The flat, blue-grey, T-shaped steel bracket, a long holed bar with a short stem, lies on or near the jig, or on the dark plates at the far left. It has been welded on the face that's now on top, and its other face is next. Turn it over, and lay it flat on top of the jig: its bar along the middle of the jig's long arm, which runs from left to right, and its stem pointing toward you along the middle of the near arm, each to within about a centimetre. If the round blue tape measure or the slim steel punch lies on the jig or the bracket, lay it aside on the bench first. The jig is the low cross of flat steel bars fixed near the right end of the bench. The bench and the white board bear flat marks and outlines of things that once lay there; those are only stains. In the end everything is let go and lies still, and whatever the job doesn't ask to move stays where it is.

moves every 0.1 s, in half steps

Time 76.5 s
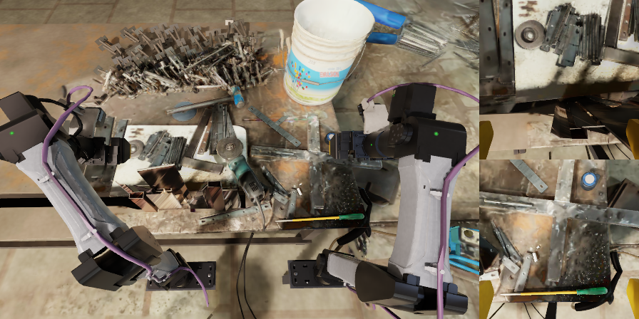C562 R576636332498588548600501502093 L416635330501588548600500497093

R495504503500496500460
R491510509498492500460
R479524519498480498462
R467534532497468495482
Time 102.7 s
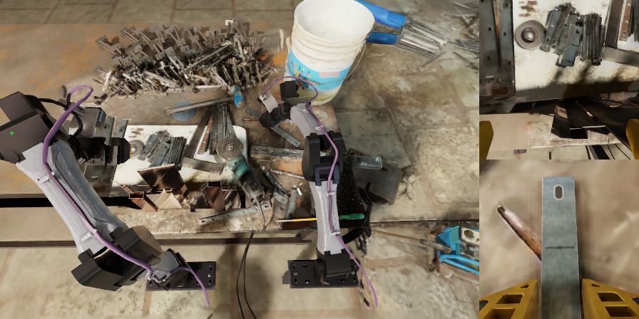C562 R527708412451578539569507572027 L415635331501588548600500497093

R501478508506500499490
R501480506
R501482506
R501482506
R501480506
R501480506
R501482506
R501482506
R501482506
R501480506
R501480506
R501482506
R502474500
R503464496
R506442483
R510418471
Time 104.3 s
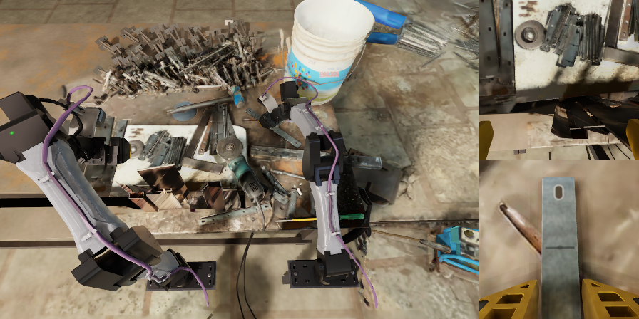C562 R528709411451579538569508572027 L415635331501588548600500497093

R511392461504502501490
R514374459503504505490
R514380458497510510490
R513398451488516514490
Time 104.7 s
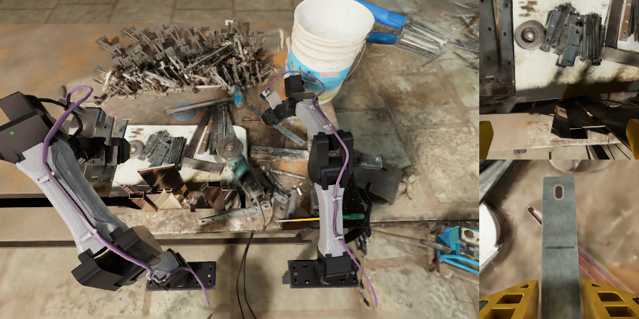C562 R529696406451578538570509571027 L415635331501588548600500497093

R509426447475522521490
R506448442464526525490
R506454442460528529490
R506452440458530528490
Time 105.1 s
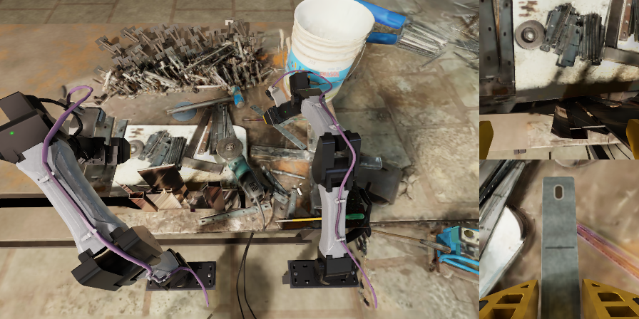C562 R530691400447578532576527560027 L415635331501588548600500497093

R508442441459532531490
R506436442459532531490
R506434442459530533490
R506438444459530533490
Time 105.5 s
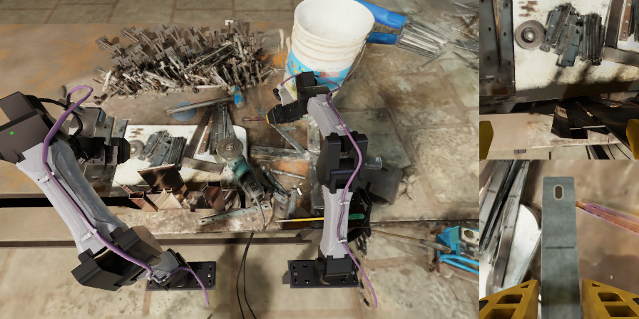C562 R532687395441577526579546541027 L415635331501588548600500497093

R506440444457530532490
R508440445457530532490
R506440444455530532490
R507440447455530534490
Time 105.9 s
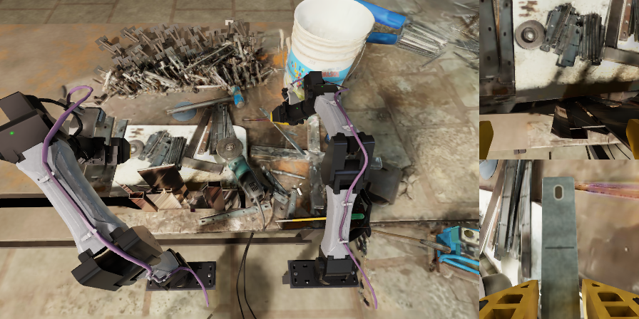C562 R535684391435573522576562520027 L415635331501588548600500497093

R507440447455530534490
R507440447455530534490
R507438448455528534490
R507438447453528536490
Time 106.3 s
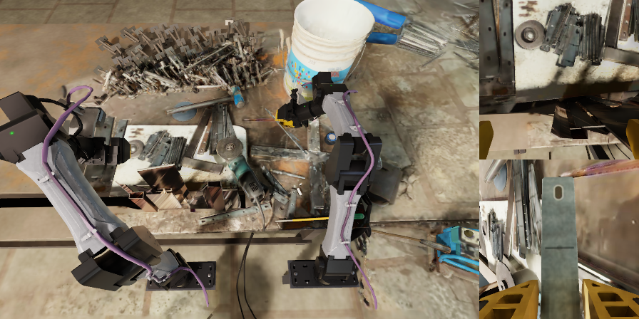C562 R538680388429568519569573497027 L415635331501588548600500497093

R507440448451528536490 L511498506501500496460
R509438451453528536490 L525498511503500494460
R508436455455528536490 L552494521504502488471
R506434456457526534490 L574492532506502483492
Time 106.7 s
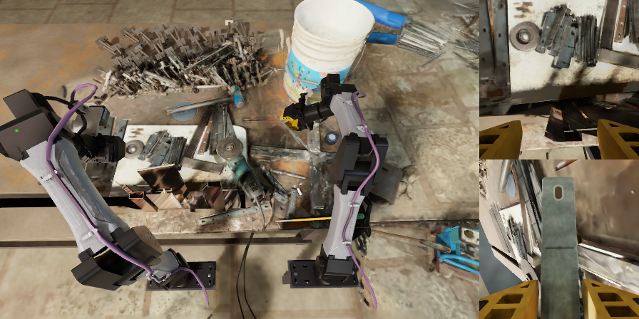C562 R542677385423562518557578474027 L419635332504588547600498496049

R501438460463522531490 L573490530509502481500
R500442460464520529490 L577488531511500477500
R500444460466518530490 L580482531513498478500
R501446460464518529490 L594478537515500476500
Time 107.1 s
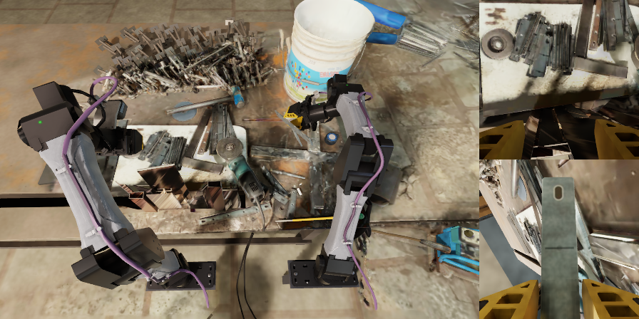C562 R544674384420556518546579460027 L431636338513587548599488494047

R505448460462520529490 L598476538516500474500
R505446462462520529490 L594476537516498474500
R505446462461520531490 L592476539516498472500
R505444462461520531490 L592476539516498472500
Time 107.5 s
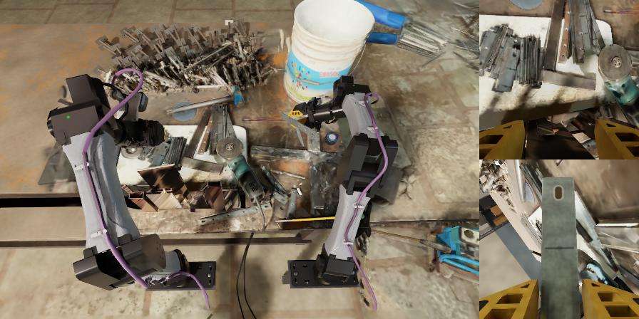C562 R547672383417552520535576446027 L445635343524583551597477492047

R505444464461520531490 L594476539516498470500
R505444464461518531490 L594474539518498470500
R505442466461518533490 L594472537518498470500
R507442467463520533490 L594470537518498470500
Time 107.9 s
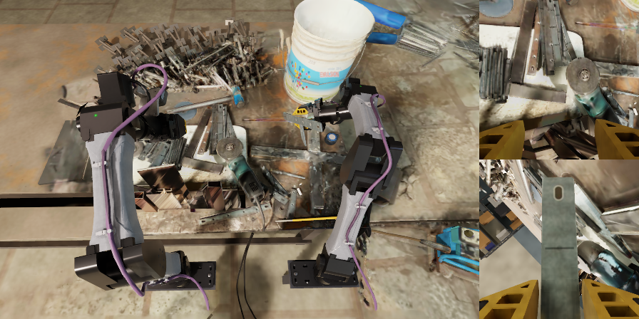C562 R550670383414547521523571433027 L459636348534578553593466490047

R508442471463520533490 L594470539520498470500
R508442473463520533490 L594470539520500469500
R508442473463520533490 L594470539520500469500
R508442473461520533490 L594466539520500469500
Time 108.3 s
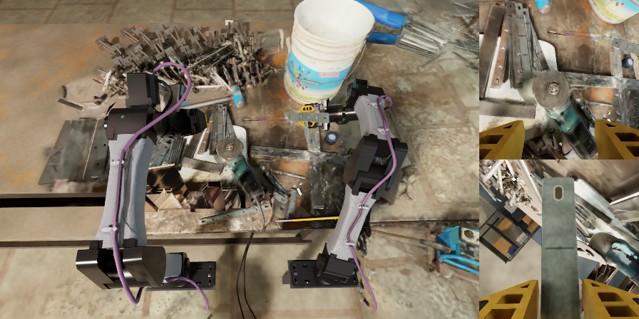C562 R554667383413542525509564424027 L474637353544571555588455488047

R508442473461520533490 L594466537523500467500
R509442475461520533490 L594464535523500467500
R509440475463518535490 L594464535523500465500
R508438475465518536490 L596458535525500465500
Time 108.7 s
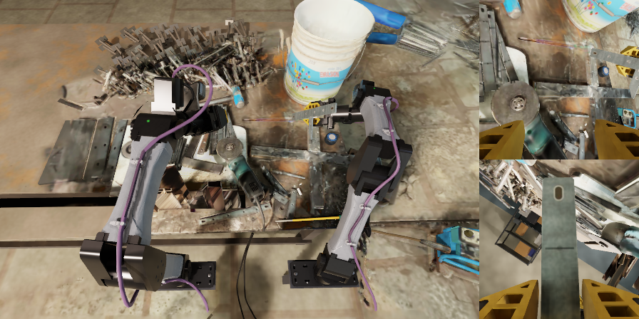C562 R558665383412537528496553416027 L488638357553562557581444485047

R505436476467516534490 L596458535525500463500
R505434478469516534490 L594458535525500463500
R499426476478512531490 L594460537525500463500
R494416473484510530490 L594464537525500463500
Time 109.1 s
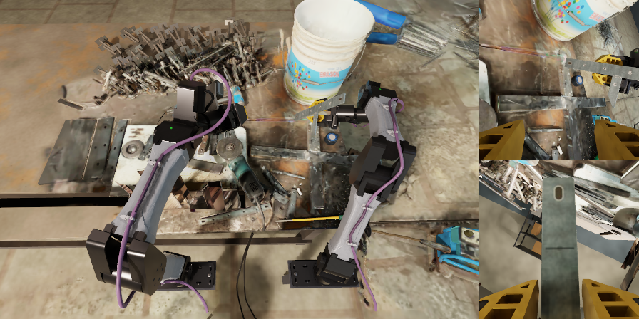C562 R561662383411533531485543411027 L503637360563550559572433480047

R490410472490506529490 L596470539523500463500
R488418472494504525490 L593480541521498465500
R487430476497502524490 L593484543521498465500
R487440476497500520490 L589482541523496465500
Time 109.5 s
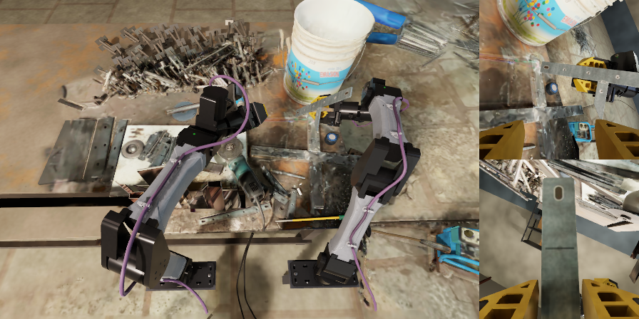C562 R561657383410528533481541411027 L516638363571538559561425475047

R491468481492500515490 L588480538523496463500
R494490483489502509490 L588478534524496461500
R498506486483502506490 L586476532524496461500
R498506486485502506490 L585478530524496461500
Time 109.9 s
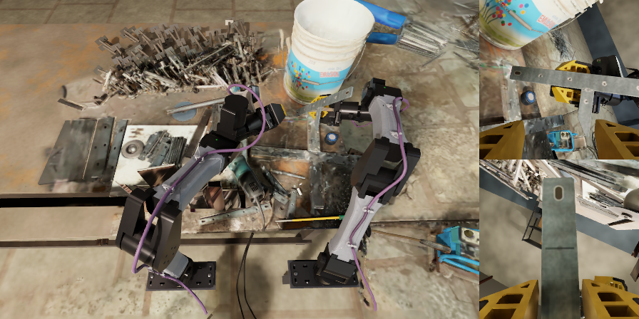C562 R561657383410528533480541411027 L533642366577523559548417470047

R498502486485502506490 L581478525523496463500
R498502486485502506490 L574478522521494465500
R496502485485502506490 L550474517518494472500
R496502485487502506490 L539472513517494476500
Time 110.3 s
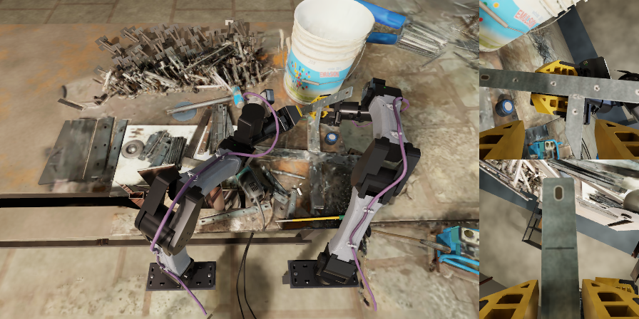C562 R561657383410528533480540411027 L544644368580511559537414466047

R496502485487502506490 L533472513517492480500
R496500485487502506490 L535478511515494482500
R496498485487502506490 L533484509512494486500
R496496485489500507490 L527480510512494487500
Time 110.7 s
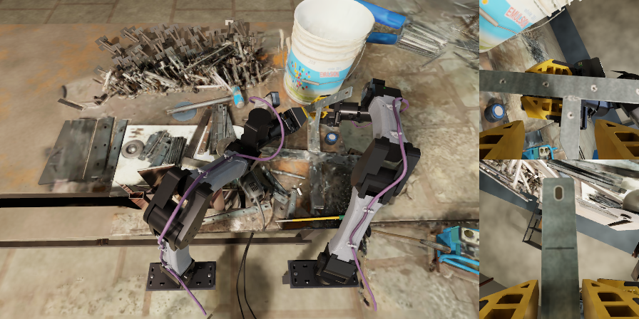C562 R561657383410528533480539410027 L549646368580507559534413464047

R496496485489500507490 L523472511512494487500
R496496485489500507490 L517468510512494487500
R496496485489500507490 L517466510512494487500
R496496485489500507490 L519466509512496489500
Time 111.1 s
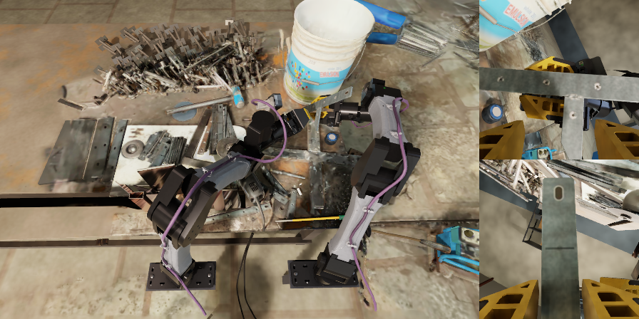C562 R561657383410528533480539410027 L551647368580506560533413464047

R496496485489500507490 L523468509512496489500
R496496485489500507490 L521468509512496489500
R496496485489500507490 L515468510511496491500
R496496487489500507490 L509466511511494491500
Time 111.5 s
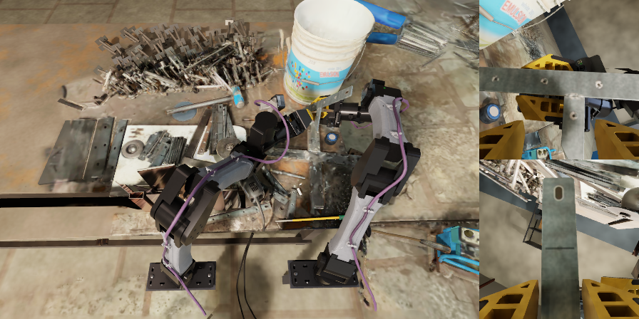C562 R561657382410528532479537409027 L553647368580505560533413464047

R497496490491500505490 L507464511511494491500
R497496494 L507466511511496491500
R499496496 L507466509511496491500
R498496498 L509466509511496491500
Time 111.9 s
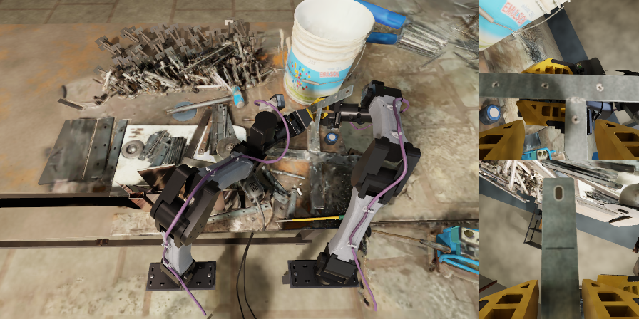C562 R561657381409528531479534409027 L552647368580505560533413464047

R498496498 L509466509511496491500
R498496498 L509466509511496491500
R498496498 L507466509511496491500
R498496500 L507466509511496491500
R498496498 L507470507509496491500
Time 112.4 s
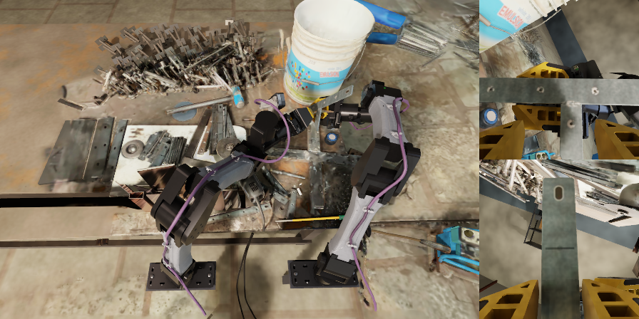C562 R561657381409528531479534408027 L553645368579503561532413463047

R498496498 L505476505507498493500
R498496498 L505478505507498493500
R498496498 L505480505507498495500
R498496498 L505480507507498495500
R498496498 L505482505507498495500
R498496498 L505482505507498495500
R498496500 L505482505507498495500
R498496500 L505482505507498495500
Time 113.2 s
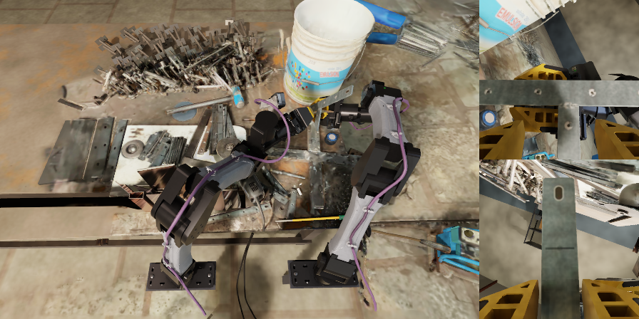C562 R561657381409528531479534408027 L553645368579502561532413462047

R500496500 L505482505507498495500
R498496500 L503484505505498495500
R498496500 L502486502
L500492502
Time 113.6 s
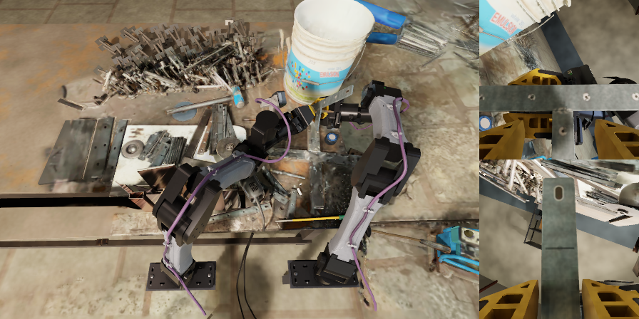C562 R561657381409528531479534408027 L554643369579499561530413460047

L500496502
hold
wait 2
L514504498
L527508496
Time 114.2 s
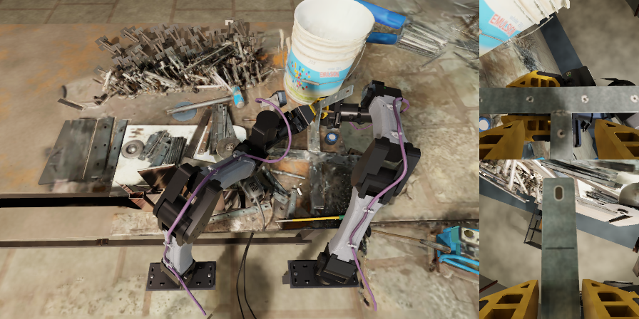C562 R561657381409528531479534408027 L554643369579499562530413460047

L531510494
L527512496
L518508498
L516504502
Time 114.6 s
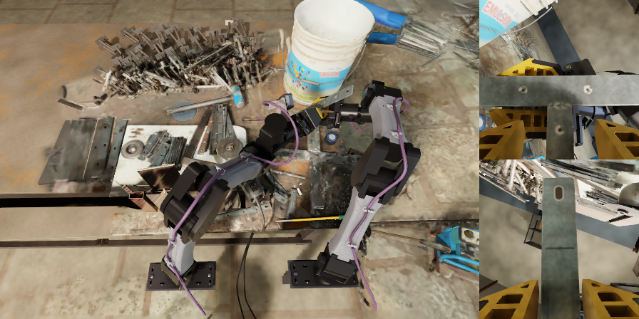C562 R561657381409528531479534408027 L559645368579499561530413460047

L510502501
L512502502
L512504500
L514506500
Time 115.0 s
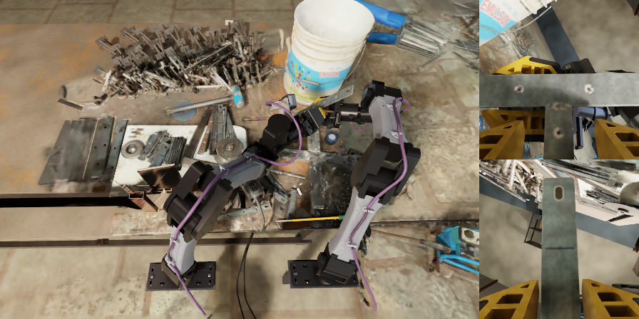C562 R561657381409528531479534408027 L562645368579499561530413460047

L512506500
L508506501
hold
hold
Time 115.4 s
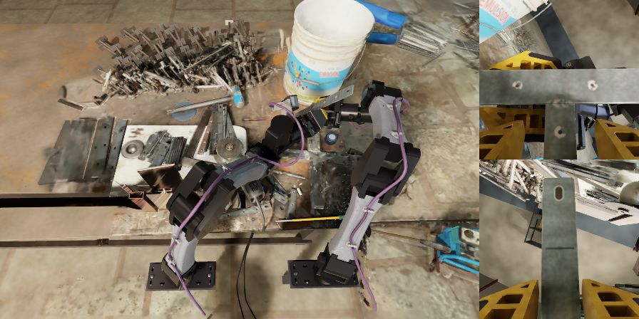C562 R561657381409528531479534408027 L563646368579499561530413460047

hold
hold
L500500500500500500460
L500498500500500500460
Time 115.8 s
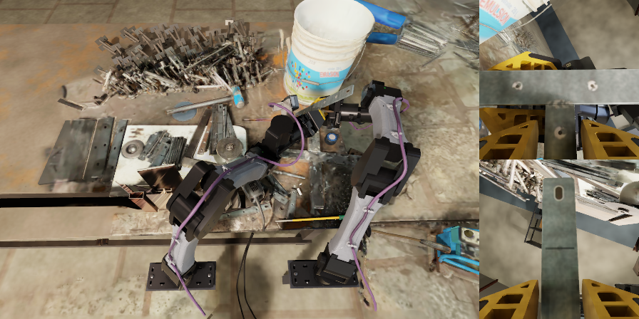C562 R561657381409528531479534408027 L563646368579499562530413460024

L500498500500500500474
L500500500500500500480
L500500500500500500480
L500500500500500500480
R500498500500500500536
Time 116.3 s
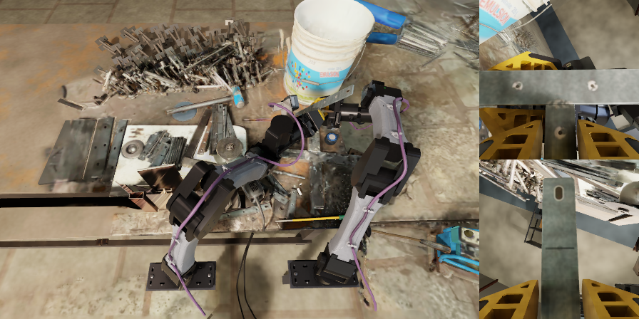C562 R560657381409528531479534408030 L563646368579499562530413460021

R500498500500500500536
R500500500500500498529
R500512498 L498484498
R510516497 L498484498
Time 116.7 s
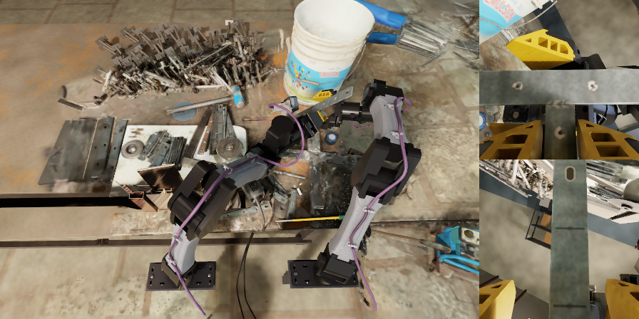C562 R561655381409526532478536409061 L563648368579501562531413462021

R521518497 L498484498
R547524494496506497500 L501490496504500503490
R570536491492510499500 L503498492503500506490
R560546492488508498500 L503498492503500506490
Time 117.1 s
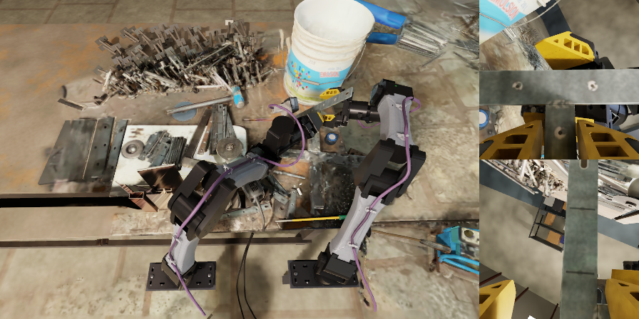C562 R567652381410524536474538411061 L563650368578504562533413464021

R568552493488510496500 L505500491504498513490
R572554490488512496500 L505502491506496517490
R583552487489516494500 L505506491507494521490
R595550485489518494500 L506506489509492525490
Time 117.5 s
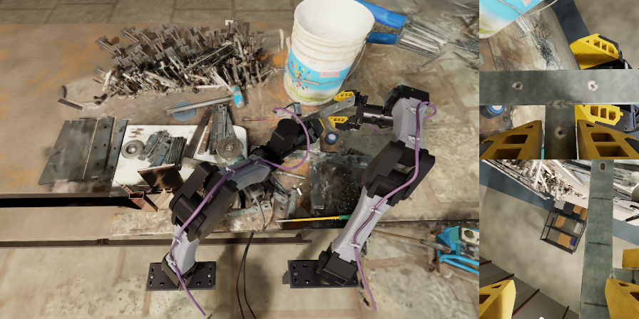C562 R579653379413523543466536413061 L565656366577514563542415467021

R599550483489520494500 L506504489510492528490
R595552483489520494500 L505500491510492530490
R564552487488512496500 L502482498511494520490
R563554484488512496500 L502480500513492520490
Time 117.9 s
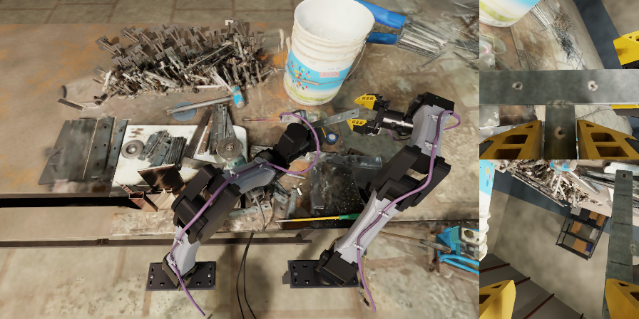C562 R593653377419523553456536417061 L566663363572527564556423470021

R567554481486514496500 L502486500513490522490
R578554478486516496500 L504492499511490526490
R584554473486518498500 L509506495510490534490
R585554471486520498500 L509520495506490541490
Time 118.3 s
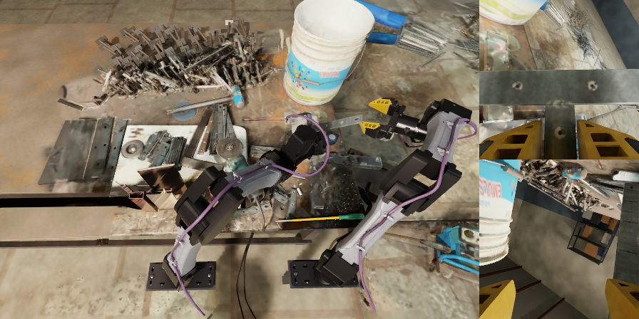C562 R604653373424523561448535422061 L568666361565536566567432471021

R568554477486514498500 L505532495506488547490
R553554481486512498500 L499540494503486551490
R538554485486508498500 L495542495503486553490
R532554486486506498500 L490542497503484555490
